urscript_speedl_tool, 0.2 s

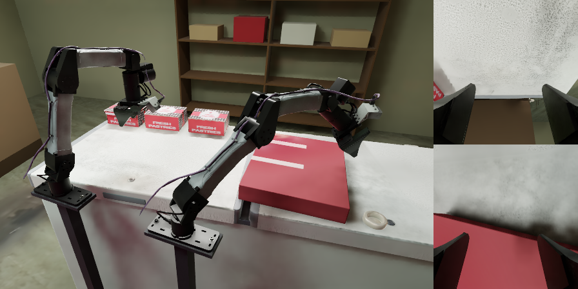R 477 456 834, 77 63 0, -13 16 -98, 87. L -355 441 1011, -1 100 -1, -25 -1 -97, 86. Camera 603, 0 48 88, 100 -1 0

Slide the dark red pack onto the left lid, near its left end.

speedl(in_tool([0.011, 0.055, 0.117, -0.06, 0.09, 0.02]), a=5) # right
rq_move(0) # right
speedl(in_tool([0.000, 0.000, 0.000, 0.00, 0.00, 0.00]), a=5) # left
rq_move(0) # left
